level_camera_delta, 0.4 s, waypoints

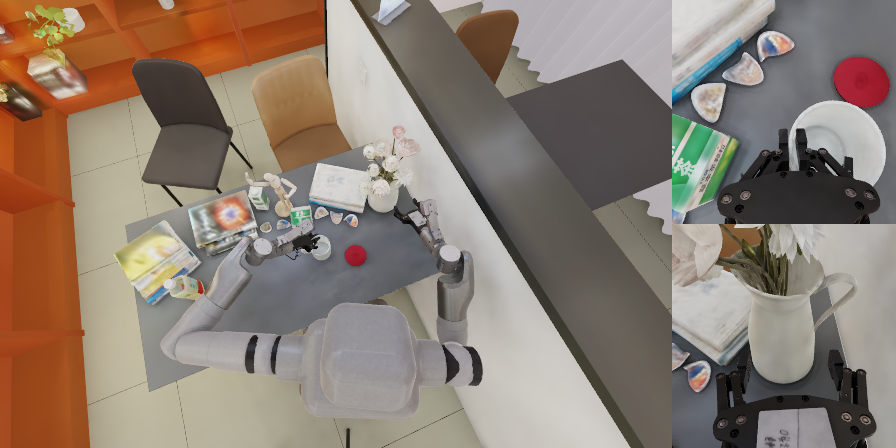R 254 932 403, -35 36 87, 93 -1 37, 70. L -77 1015 309, 66 64 40, 51 0 -86, 7. Camera 1124, 0 94 34, 100 0 0

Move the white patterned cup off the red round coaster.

L481516500499498501493
